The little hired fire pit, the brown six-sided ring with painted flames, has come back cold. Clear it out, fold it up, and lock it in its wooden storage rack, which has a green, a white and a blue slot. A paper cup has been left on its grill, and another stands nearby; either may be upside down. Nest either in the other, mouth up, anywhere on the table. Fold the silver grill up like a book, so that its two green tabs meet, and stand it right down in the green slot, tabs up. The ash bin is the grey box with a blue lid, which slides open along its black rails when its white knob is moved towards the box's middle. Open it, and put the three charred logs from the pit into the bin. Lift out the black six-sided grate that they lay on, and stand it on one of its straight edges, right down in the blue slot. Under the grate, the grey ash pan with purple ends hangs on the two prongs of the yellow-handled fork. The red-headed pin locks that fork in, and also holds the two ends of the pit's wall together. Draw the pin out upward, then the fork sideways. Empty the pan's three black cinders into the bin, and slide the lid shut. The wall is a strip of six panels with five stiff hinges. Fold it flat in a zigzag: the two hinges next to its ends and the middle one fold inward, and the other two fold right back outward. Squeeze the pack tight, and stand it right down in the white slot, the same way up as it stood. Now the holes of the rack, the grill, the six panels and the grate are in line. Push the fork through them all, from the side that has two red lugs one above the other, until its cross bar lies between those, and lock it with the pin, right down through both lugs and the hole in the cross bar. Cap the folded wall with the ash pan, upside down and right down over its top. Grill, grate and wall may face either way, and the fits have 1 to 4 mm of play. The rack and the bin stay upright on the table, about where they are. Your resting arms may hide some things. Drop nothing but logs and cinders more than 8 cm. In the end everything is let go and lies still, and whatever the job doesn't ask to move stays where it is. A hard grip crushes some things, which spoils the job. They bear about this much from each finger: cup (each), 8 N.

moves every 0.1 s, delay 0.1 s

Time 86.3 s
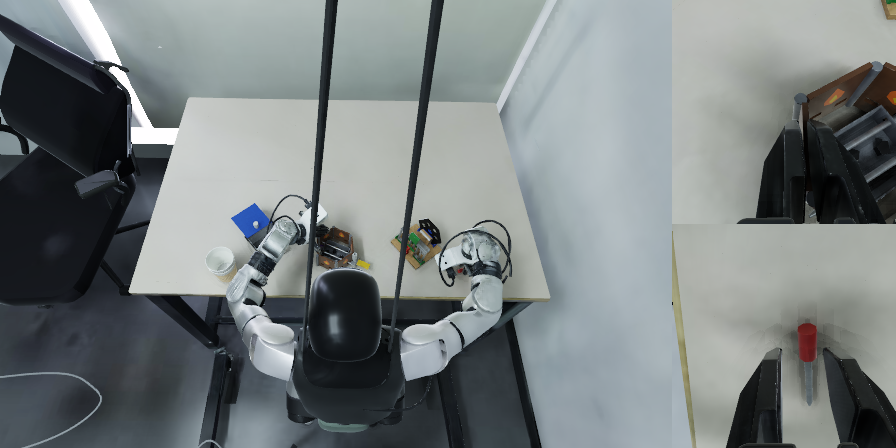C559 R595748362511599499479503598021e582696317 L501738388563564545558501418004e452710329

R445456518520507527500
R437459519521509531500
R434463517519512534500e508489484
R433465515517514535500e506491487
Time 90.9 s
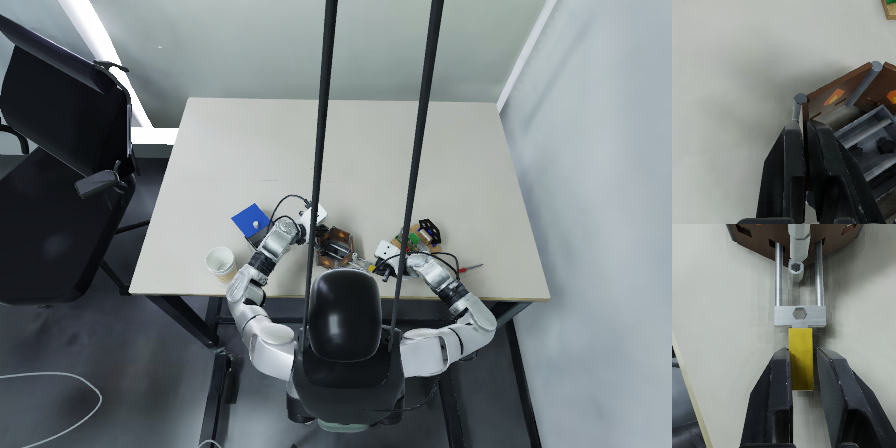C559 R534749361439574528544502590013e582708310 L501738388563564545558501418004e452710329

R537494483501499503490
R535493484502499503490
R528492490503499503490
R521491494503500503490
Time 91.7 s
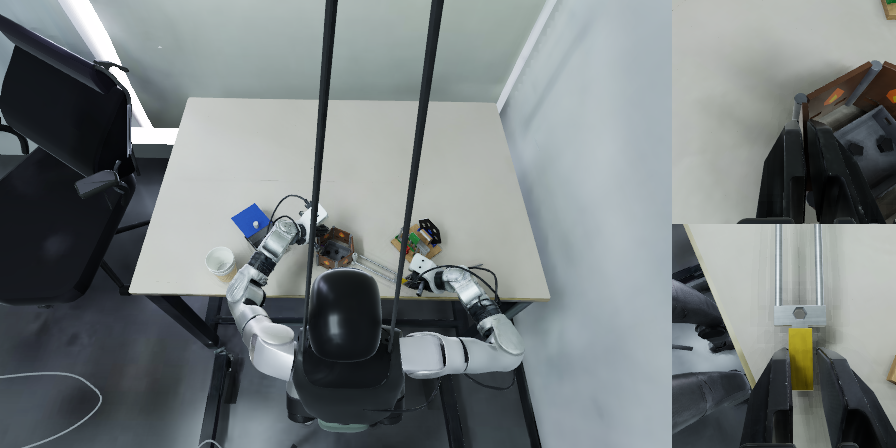C559 R553747352438573529544501590013e589698297 L501738388563564545558501418004e452710329

R500452501 L500495500
R498447500 L500491500
R499456500 L500487500
R498465501 L500483501
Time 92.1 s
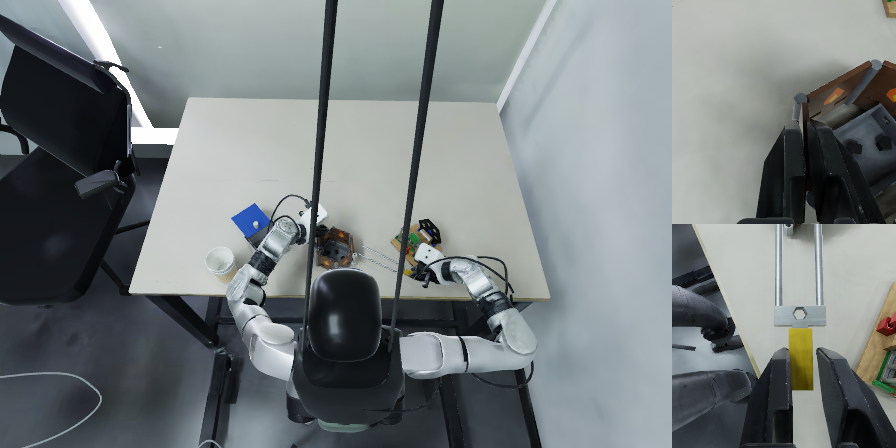C559 R554732352439574529543501590013e590689296 L501738387562565544558500418004e452710329

R498480501 L501478503
R500490501 L502473504503501498497
R500496501 L504468505504501497497
R501497502 L504467505505501497497
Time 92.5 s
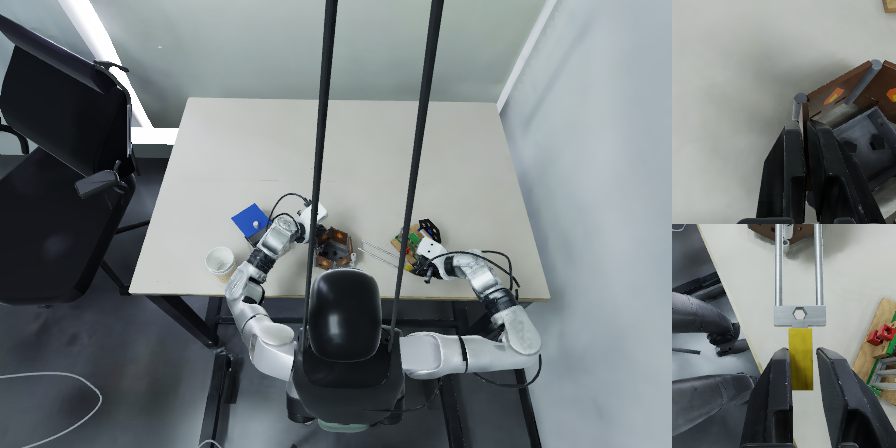C559 R553726352438573529543502590013e590684295 L500736387560568542559499419004e452708330

R501496502 L504474505505501497497
R501497502 L504479505505501497497
R501498501 L504482505505502497497
L504482505505502497497
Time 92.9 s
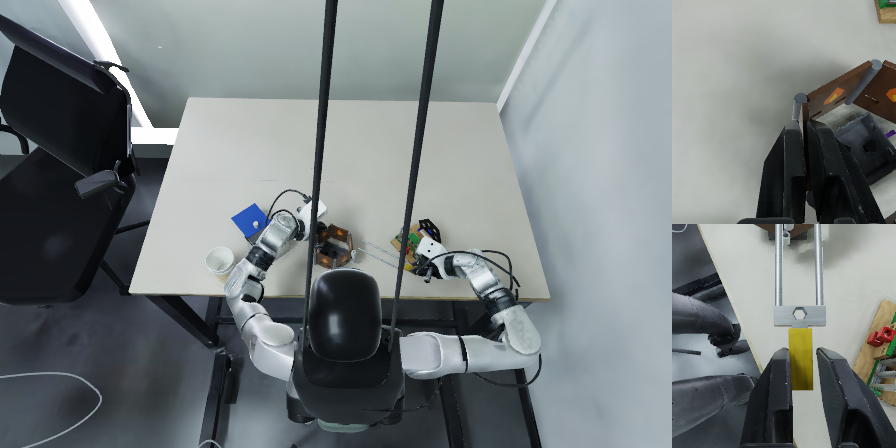C559 R553726352437572529543502590013e590684295 L500732387560568542559498419004e452706331

L504483505505501497497
L503484506505501498497
L503487504504501498497
L502492503503501499497
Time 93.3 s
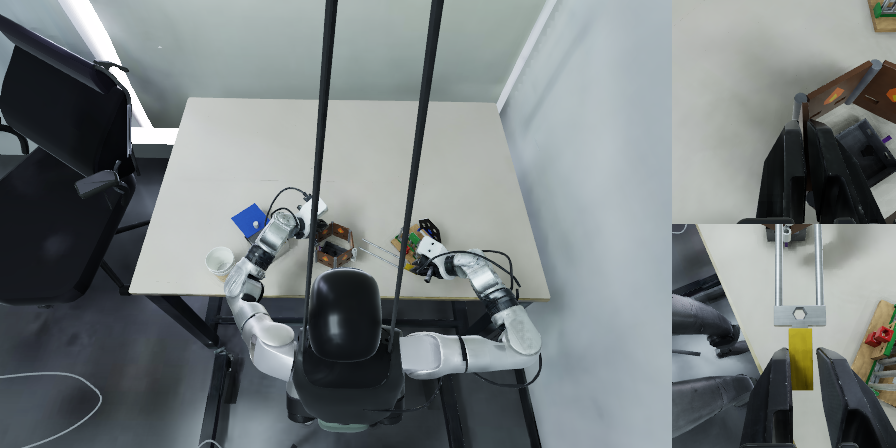C559 R553725353437572529544502590013e590684295 L501730387561566543558499419004e452706331

L501497501
L501498500
hold
hold
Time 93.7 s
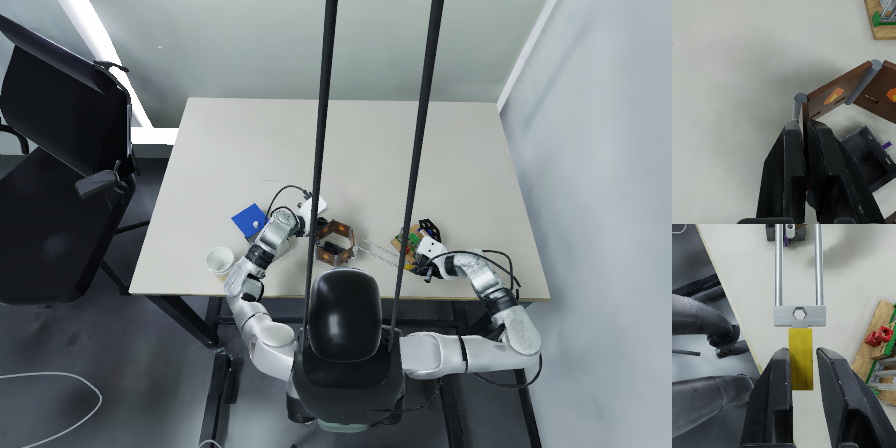C559 R553725352437572529544502590013e590684295 L501728388562565544558500418004e452705331

hold
hold
R498498509504507505490 L493500492500497500497
R496496518509515509490 L487500483500494500497
R493494529515522513490 L484500476500493500497
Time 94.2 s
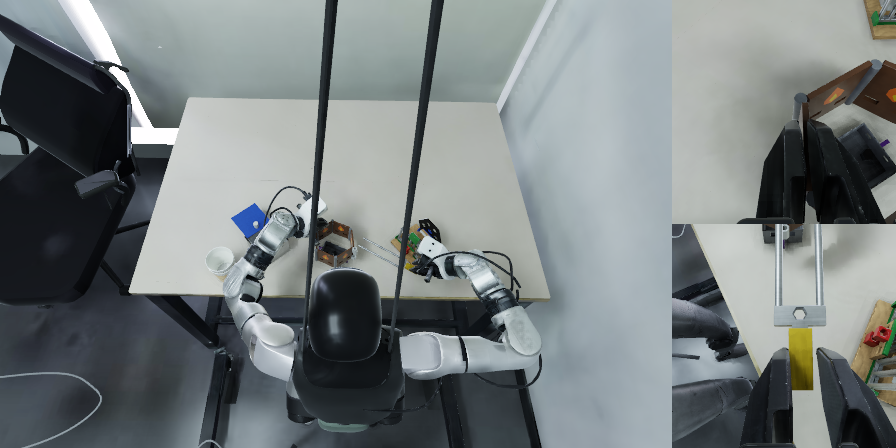C559 R553726354437570534548501588013e590685295 L499728386561565545559501420004e450706330

R490491534518525515490 L486497474500493499497
R490490536517528516490 L485497474500493499497
R492492534514530517490 L484497474500493499497
R492494533510531516490 L483498474500493500497
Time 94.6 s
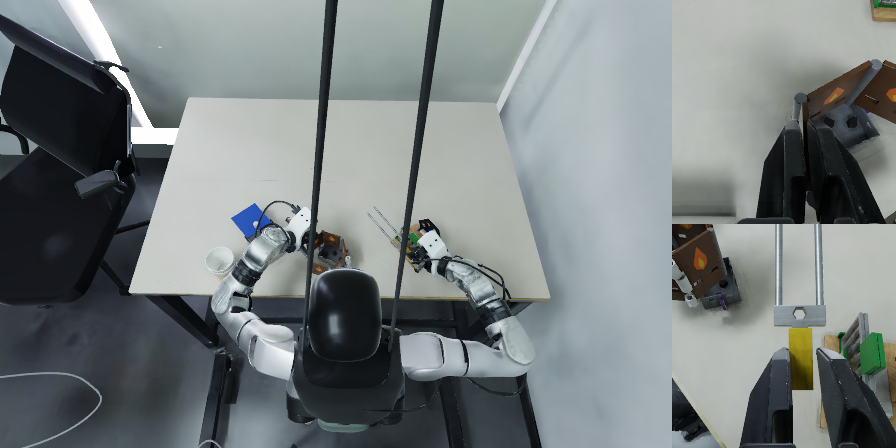C559 R551723366443549566574497567013e590695293 L493728378557565550567500425004e445710323

R491499531506531517490 L483498475500492500497
R489502530501531515490 L484499477500493500497
R487506528497531515490 L486499480500494500497
R483509526491531513490 L491500487500496500497e490497487
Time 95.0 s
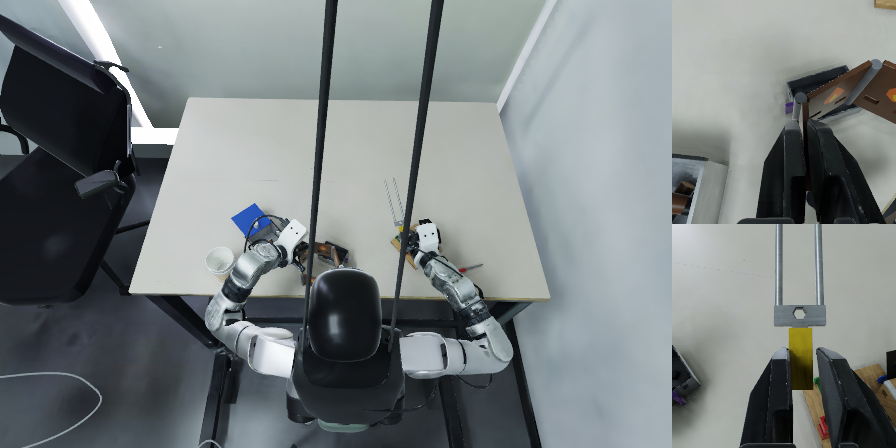C559 R549722378466533588594510532013e585709299 L487728369552565555573500431004e441713316

R480514523486531512490 L496501494e491493492
R475517520480529507490 L500502498
R472517517476527502490 L503505498497501499497
R468518510472522495490 L499506499
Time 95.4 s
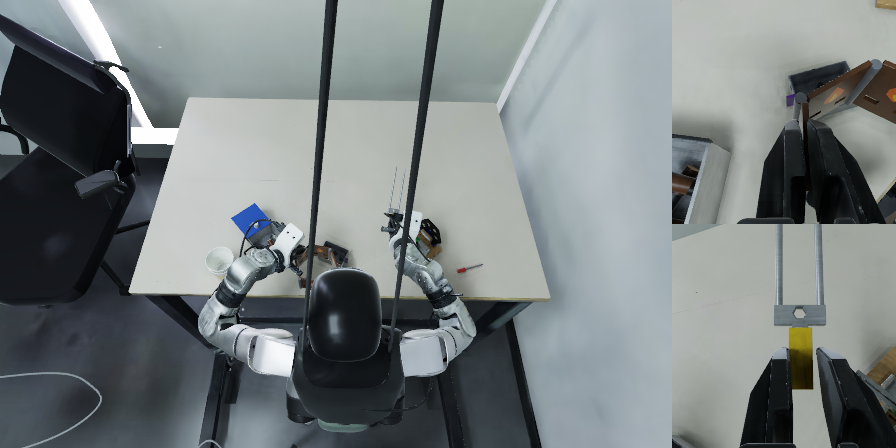C559 R542724388496544590596526491013e571717314 L486726367551564558574501433004e439712313

R470517505471520489490 L499506499
R474516501475515486490 L499504499e495494496
R478515498479511485490 L499503499e494493496
R488521498487506489490 L500502499
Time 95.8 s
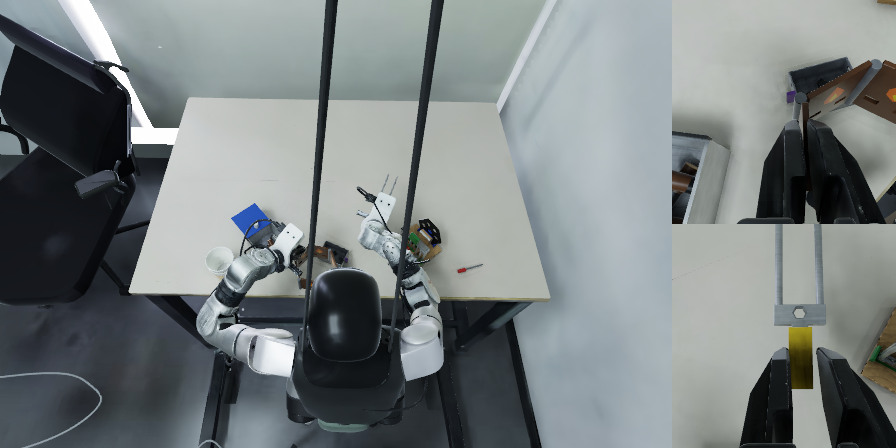C559 R532729391521569569592511462013e554714329 L485727367550565557574501433004e438711313

R491526499494502493490 L502501499
R494529500500498496490
R492529501503497497490
R492528502504497498490
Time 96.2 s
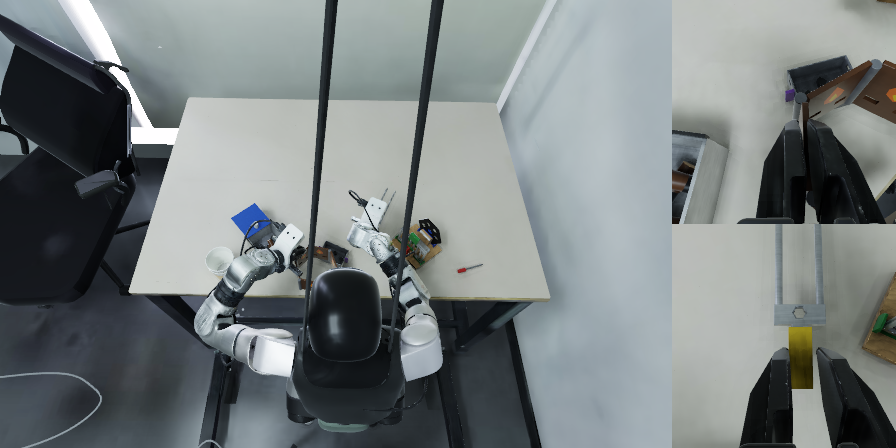C559 R531739390528576559590501457013e549714331 L486728367551565556574500433004e437711313

R490527503504496498490
R491520503504496498490
R491513502503496498490
R491503502503496498490
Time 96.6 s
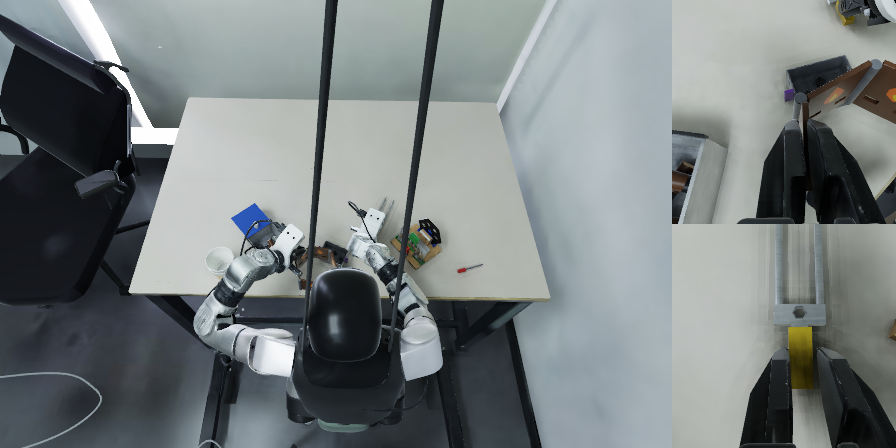C559 R532751390528576559590501456013e548718328 L486728367551565556574500433004e437710312

R490503500501496498490 Le497496498
R490502499501496498490 Le497496498
R490501498501496498490
R490501497500495498490
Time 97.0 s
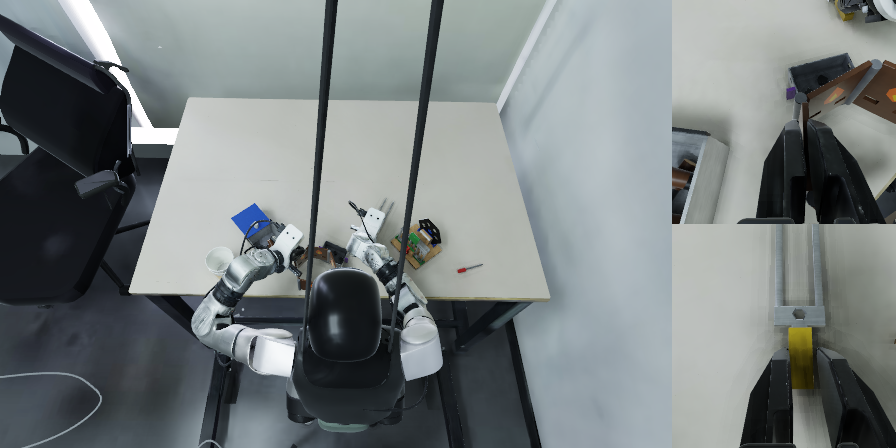C559 R532751391529574561589502455013e548718328 L486728367550566556574500433004e436709312

R490501497500495498490
R490501497500495498490
R491501498500496499490
R493501498500497499490
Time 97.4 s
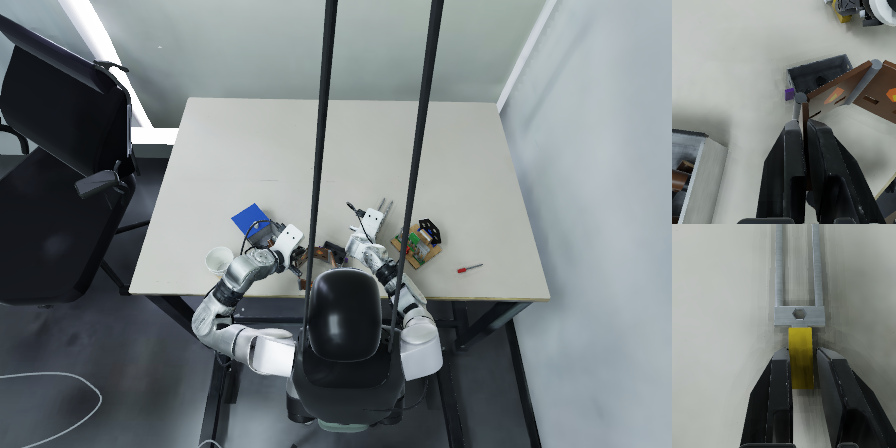C559 R531751391529573562590501457013e547718328 L486728367551566556574500433004e436709312

R496501499
R497500499
hold
hold
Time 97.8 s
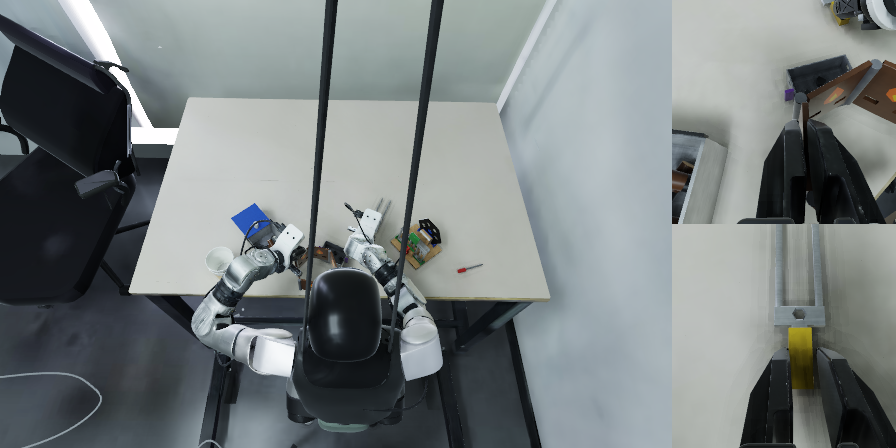C559 R530751391529572563591500458013e547718328 L486728367551565556574500433004e436709312

hold
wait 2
R501500500500500500514
R501500500500500500512
R501500501500500500509
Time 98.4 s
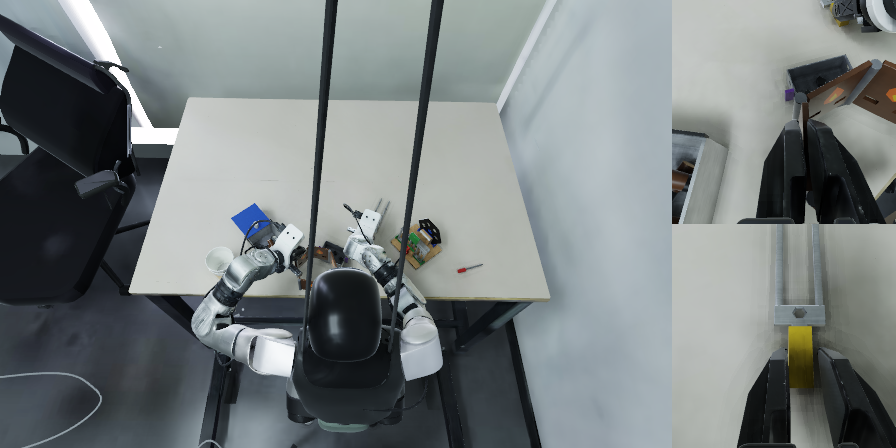C559 R529752390528573562591499460019e547718328 L486728367551565556574500433004e436709312

R502495504
R502495504
R501495503
R501496503
R501497502
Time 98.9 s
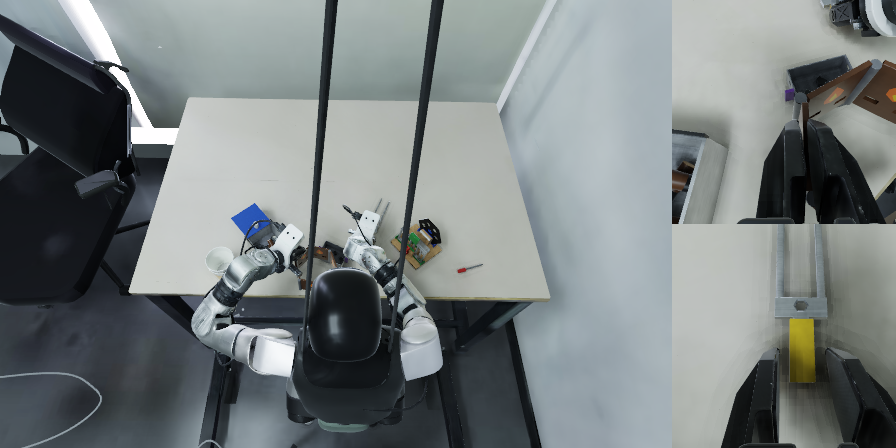C559 R529752390528573562591499460024e547718327 L486728367551565556574500433004e436709312

R498485496
R495474489
R492464483506490504500
R491462480510481506500
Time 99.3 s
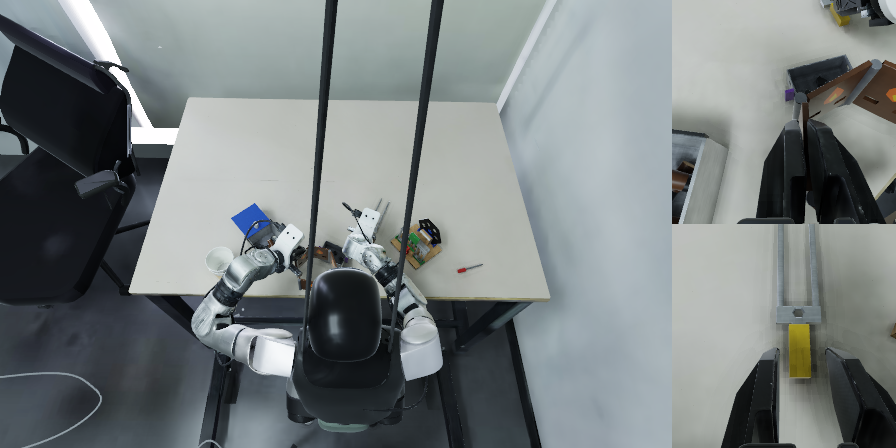C559 R528746388527572564592501460024e549718327 L486728367551565556574500433004e436709312

R489460478514473506491
R485461476515470504491
R485465473514469501495 L509500507
R483467470513468499500 L517501514
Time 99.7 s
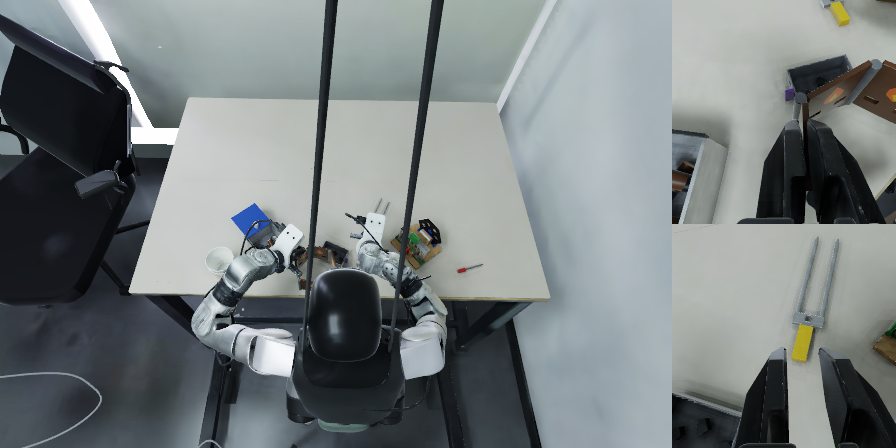C559 R527733382504561579599508488016e560719322 L486727367551565556574500433004e437709313

R485473471510471497500 L523504518
R488478472508475496500 L522508518
R491486478505481496500 L521507519
R495492483503487497500 L521506520
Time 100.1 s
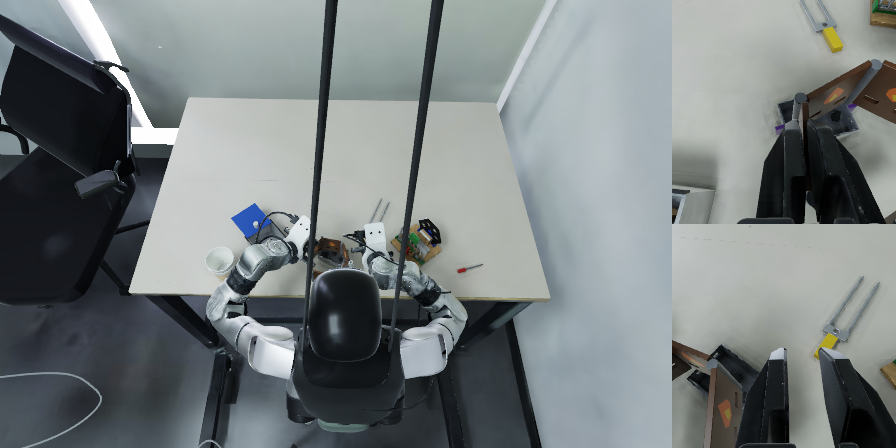C559 R523723373480550584598503522016e569716319 L495727373552564556573499432004e443711321

R498498491501493498500e502502496 L519505518
R500501496 L518505516
R502502499 L509503510
R503503500 L504501505
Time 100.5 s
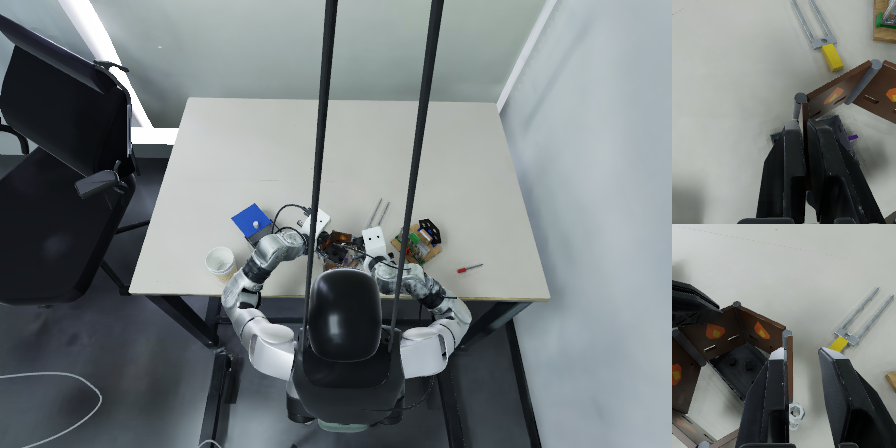C559 R521721369472549583595500531016e571716318 L502729379551566555574499433004e450711327

R503503500 L501500502
R503503500 L501499501
R502502500 L502498501
L502498501
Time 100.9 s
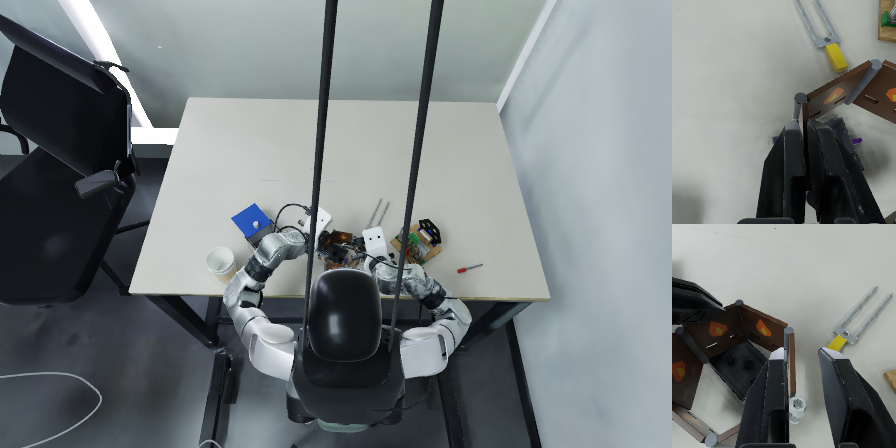C559 R522722369473549583595500531016e571716318 L502729380550566555574499433004e451711328

L502498501
hold
hold
hold
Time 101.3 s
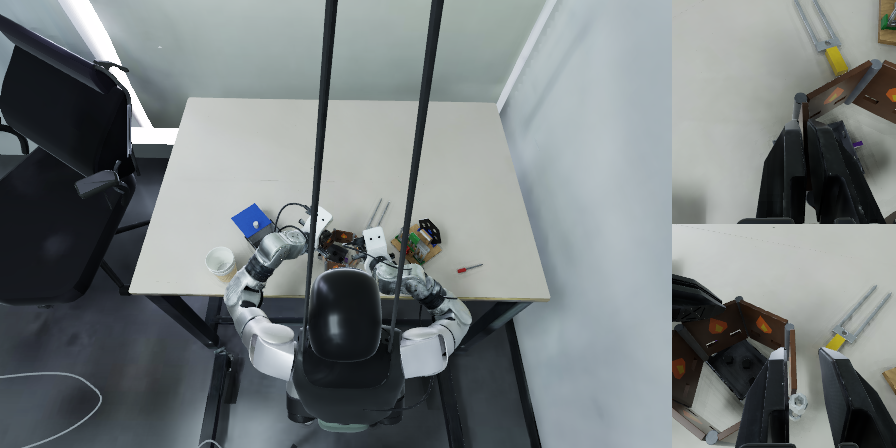C559 R522722369473549583595500531016e571716317 L503729380550566556574500433004e451711328

hold
R497511505500500502500
R494523510500500504500
R495525512501501503500
R497520510
R498510506
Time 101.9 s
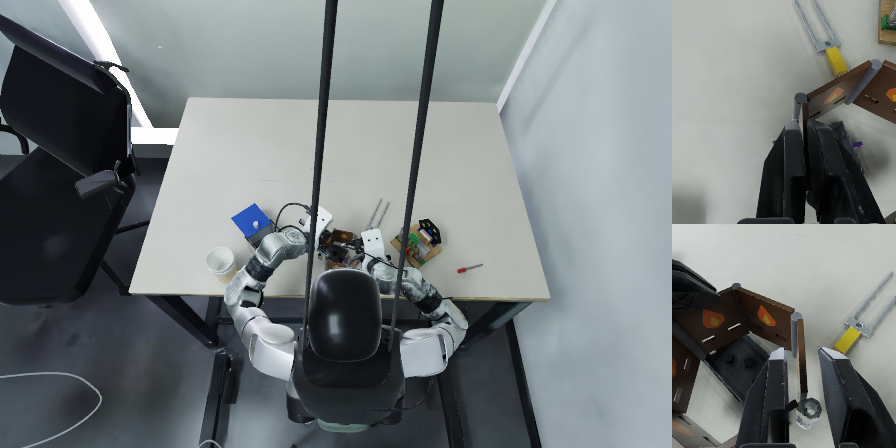C559 R520729372471549582595505531016e570719315 L503729380550566556574500433004e451711328

R499505502
R500502500
R500502499
R500502499500500499484
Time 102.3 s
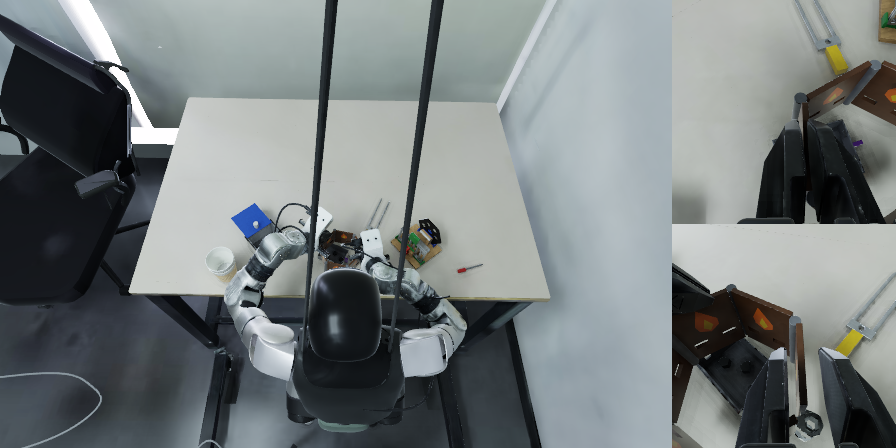C559 R520730373471548583595505530016e569720314 L503729380550566556574500433004e451711328

R499502499500500499484
R500501499500500500495
hold
hold
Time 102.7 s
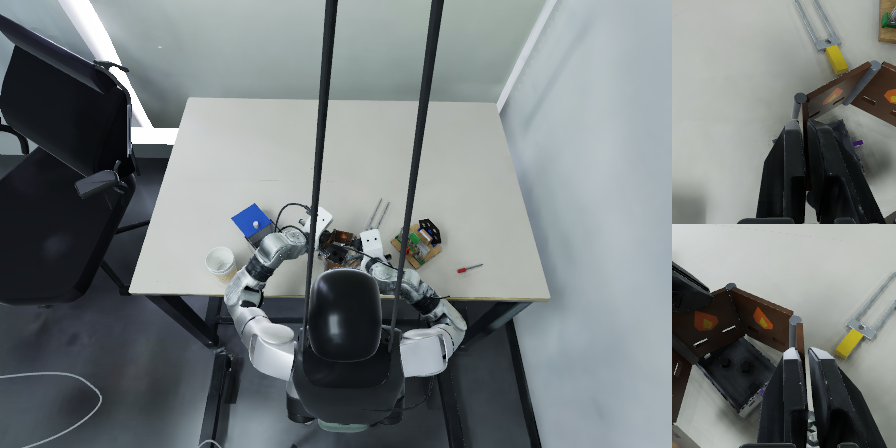C559 R520731373471548583595505530004e569720314 L503729380550566556574500433004e451711328

hold
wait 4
R502500503500497500497 L500499500501501499497
R503500506500494500497 L500499499501503500497
R506500511500491500497 L501499499501506500497
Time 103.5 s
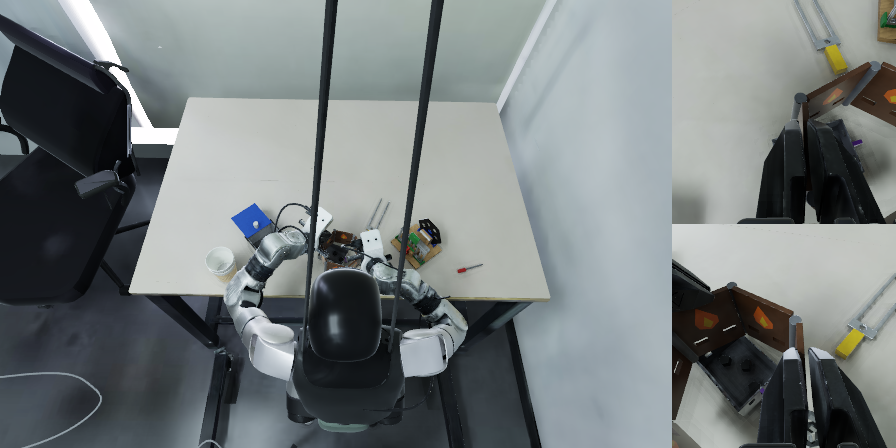C559 R520731373470548582595505531004e570720314 L503729380550566555574500433004e451711328

R508500515500490499497 L503500499500508500497
R508500519501487499497 L504500498500511500497
R507500522501485499497 L504500498500512500497
R504500523501483500497 L506500497500514500497
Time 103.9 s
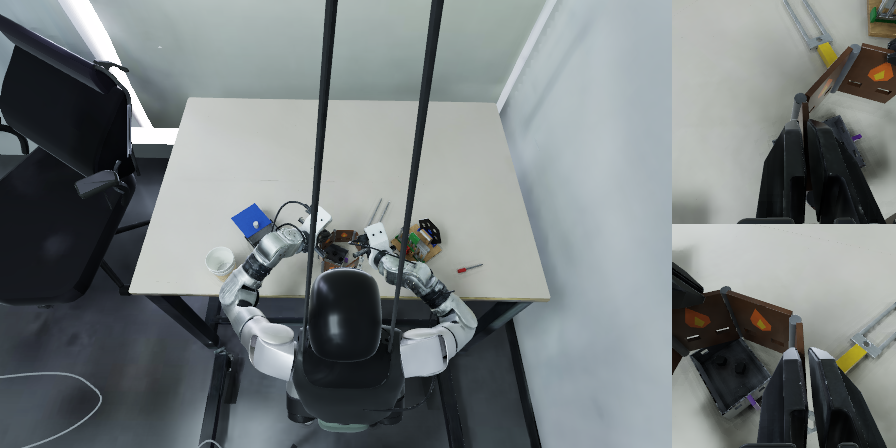C559 R522731377457548576588505547004e574715316 L502729379555566551567500426004e449708328

R502500524500482500497 L505500497500514500497
R496501522500480500497 L505501497500515500497
R492501521501479500497 L505500497500516499497
R488502517501479500497 L505501497500517500497
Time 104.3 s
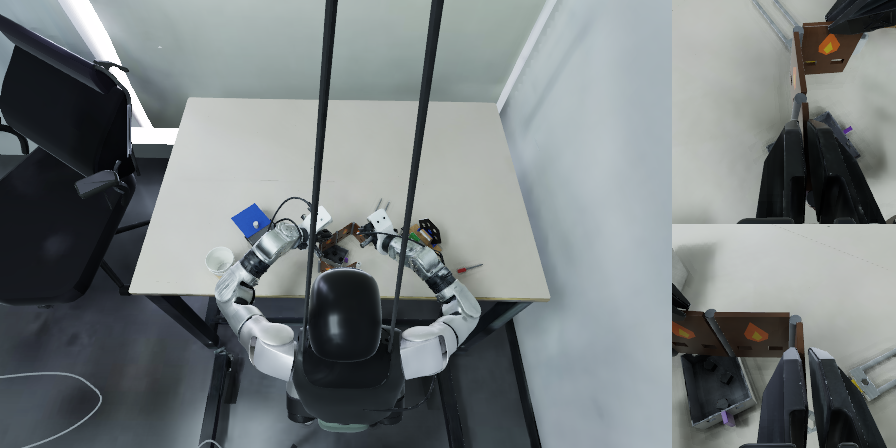C559 R521731385440547565575505566004e574709320 L504729378563566541554500416004e447705328

R484501514501478500497 L505500497500517500497
R481499508501477500497 L505499497501517500497
R480500504501477500497 L503499498501516500497
R480500499501478500497 L503499499501515499497
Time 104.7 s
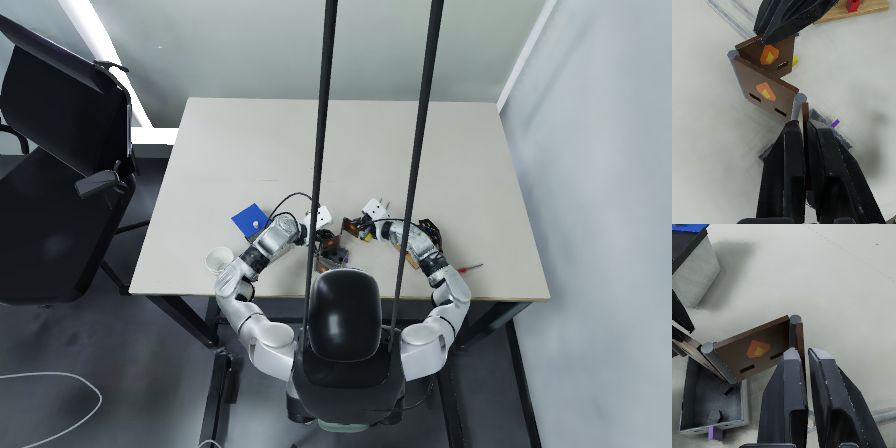C559 R516731390425546547555504584004e568706327 L505729377570566527536499407004e448702329

R481499496501479500497 L503498499501514499497
R484500492501481500497 L503498500501513500497
R485499490501481500497 L502498500501512500497
R488499489501484500497 L501498501501511500497
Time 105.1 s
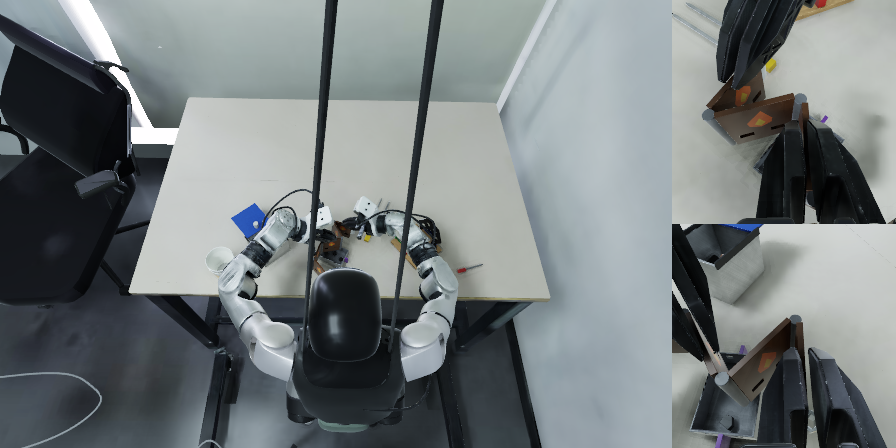C559 R509731388415545527532504595004e562704332 L506730375574566513519498402004e450701331

R490499489501485500497 L501497502501509500497
R493498490501488500497 L500497502501507500497
R494498492501490499497 L500497503502505500497
R497499495500495499497 L499497503
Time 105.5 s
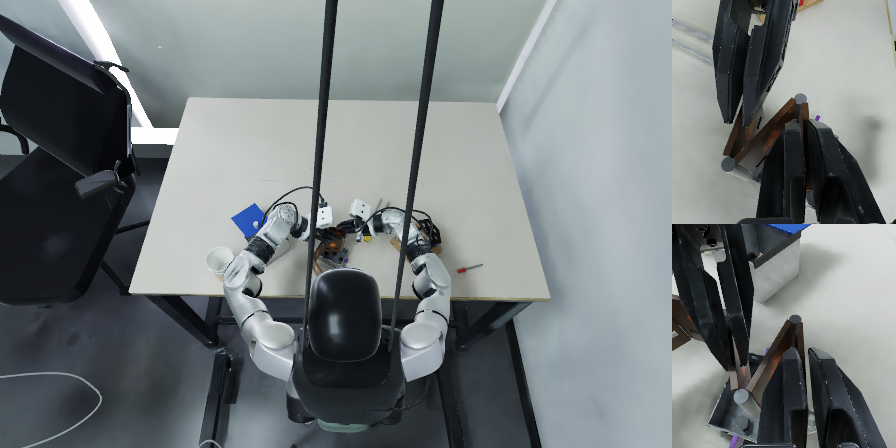C559 R506731384411544513516503599004e558703334 L507730374576565504506498400004e452701333

R498499498 L499497504
R498498499 L499496504
L499496504
L499497504
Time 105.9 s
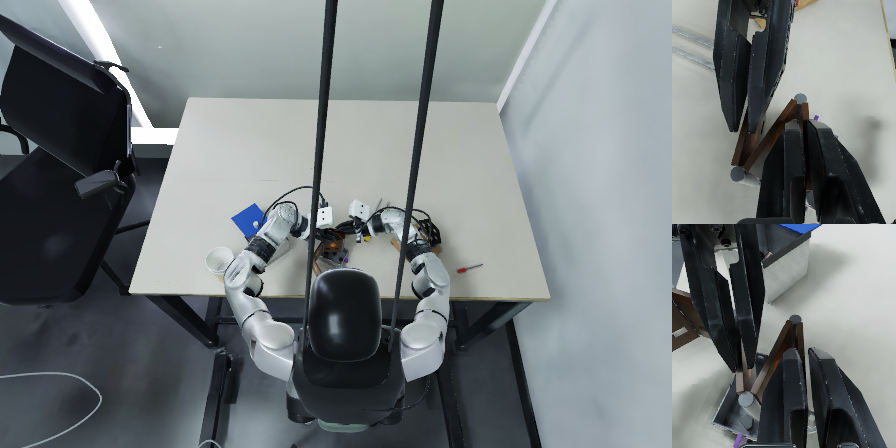C559 R505731383411545511513503599004e558703334 L507730374576565502504499400004e453701333

L499497503
L499498503
L499499502
L499499502
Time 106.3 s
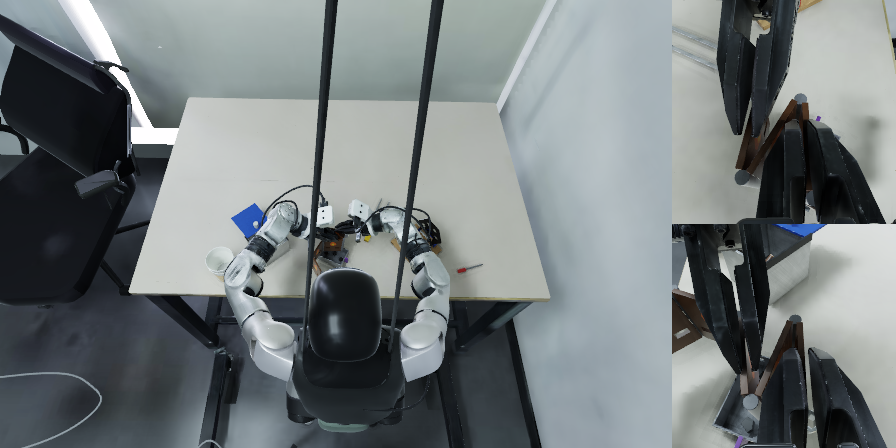C559 R505730383411545510513502599004e558703334 L507729375576565503504499400004e453700333

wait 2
R501501500500500500514
R500501500500500500507
hold
R497495500502498502500 L501502497
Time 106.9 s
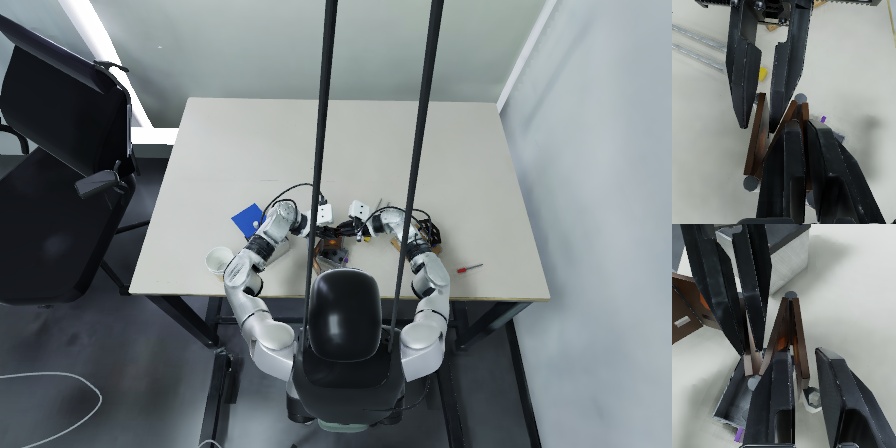C559 R506732383412547510514504599011e558703334 L507728376576565505506501400004e453700333

R497495501 L501503497
R497495501 L501503497
R498496501 L501503498
R504488500 L501502498
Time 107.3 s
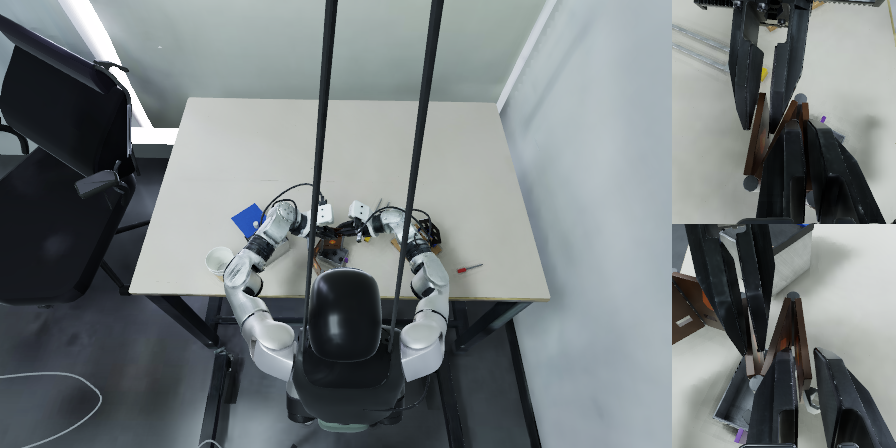C559 R505732383412546509512504599010e558703334 L507728376576565505506501400004e453700333

R510481500 L500502498
R513480497 L500501498
R510483495
R508487486500499500500
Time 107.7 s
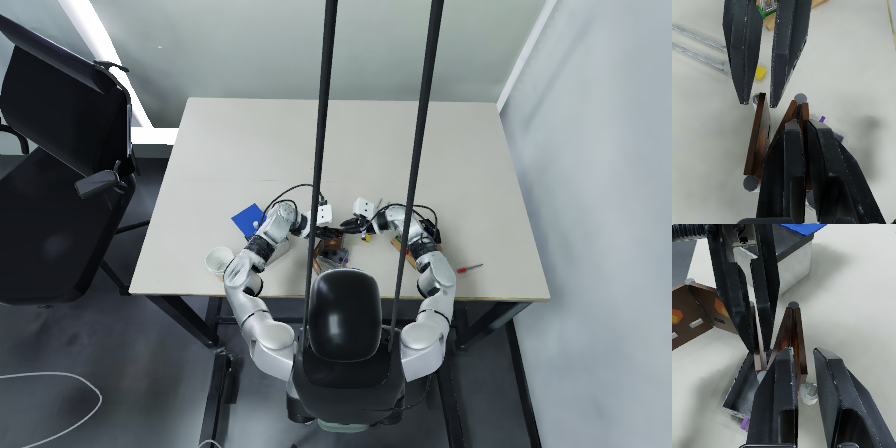C559 R508727382412546509511502599010e562701333 L507729376576565505506500400004e453700333

R506492478499498500500
R505494458499495499506
R503492443499493499506
R497493438500491500500
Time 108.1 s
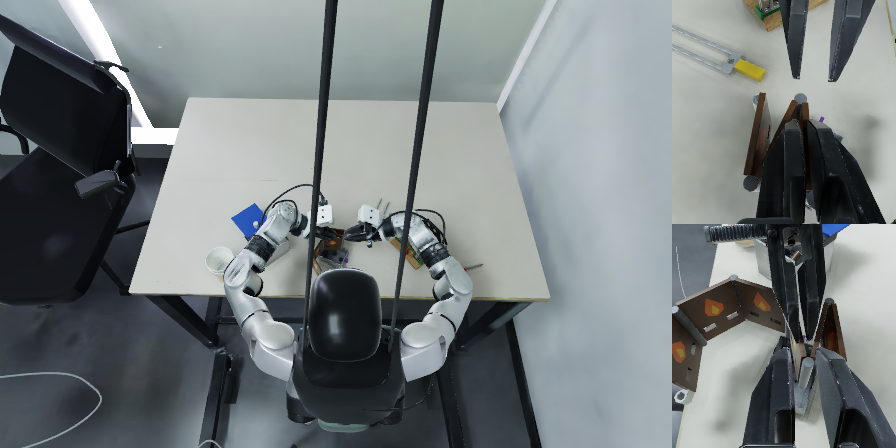C559 R511725372413548505507502600014e570700328 L507729375576565504505500400004e453700333

R494496443500492500500
R493498458500493501500
R497499471500496500500
R499499487
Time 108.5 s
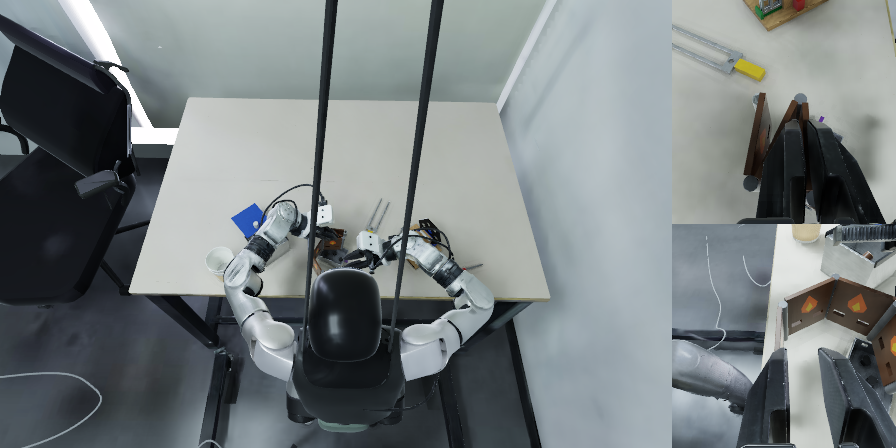C559 R510724354413549496496502600015e579699321 L507729375576565504506500400004e453700333

R501500496
R502500502
R503500503
R503501503
